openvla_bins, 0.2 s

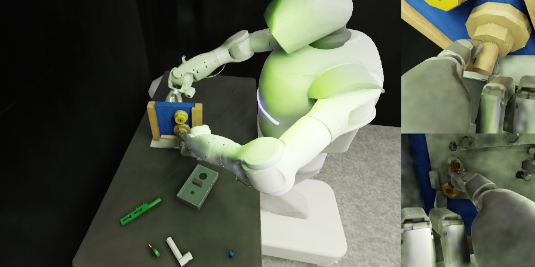R -103 -57 1098, 43 87 -25, 62 -49 -61, 16, tips -48 -79 196, -46 -103 196, -29 -73 101, -9 -76 96, 11 -84 87. L -89 8 1031, -32 -59 74, 15 74 66, 16, tips -41 85 192, -44 113 194, -23 80 98, -2 81 92, 15 86 84. Camera 826, 0 -70 -72

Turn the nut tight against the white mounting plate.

128 128 128 128 128 128 92 125 134 130 127 124 129 128 128 128 128 128 128 128 128 128 128 128 128 128 127 129 96 125 122 131 127 131 129 128 128 128 128 128 128 128 128 128
